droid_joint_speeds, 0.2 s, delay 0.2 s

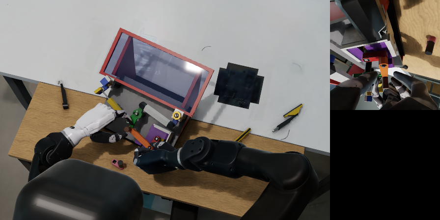R joints -93 -35 107 -14 -96 -4 -21, 372 30 130, 59 56 -58, -80 44 -40, 24, tips 1 91 168, 1 136 181, -12 97 120, -32 101 120, -51 103 119. L joints -15 10 7 -27 38 5 -49, 407 100 131, 15 -74 -66, 91 -16 39, 27, tips -13 109 156, -14 160 161, 5 116 106, 20 117 104, 41 119 105. Camera -16 -147 1315, 39 13 -91, 31 -95 0

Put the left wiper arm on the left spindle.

[0.00, 0.00, 0.00, 0.00, 0.00, 0.00, 0.00, 0.67, 0.000, 0.000, 0.000, 0.000, 0.000, 0.000, 0.000, 0.000, 0.000, 0.000, 0.000, 0.000, 0.000, 0.000, 0.000, 0.03, 0.01, 0.00, 0.00, -0.01, -0.02, 0.02, 0.62, 0.000, 0.000, 0.000, 0.000, 0.000, 0.000, 0.000, 0.000, 0.000, 0.000, 0.000, 0.000, 0.000, 0.000, 0.000]
